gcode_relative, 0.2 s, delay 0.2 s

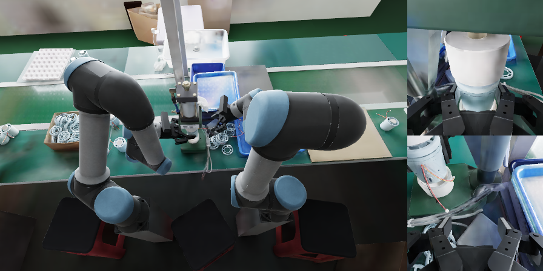R 400 -76 80, 12 63 -77, 98 -18 0, 68. L 341 36 111, 16 -89 -42, -98 -17 0, 50. Camera -173 -4 945, 50 -2 -86, -6 -100 -2

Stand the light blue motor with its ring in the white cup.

T2 G91 G1 X0.2 Y1.3 Z-1.7 A0.0 B0.0 C0.0 S10.2
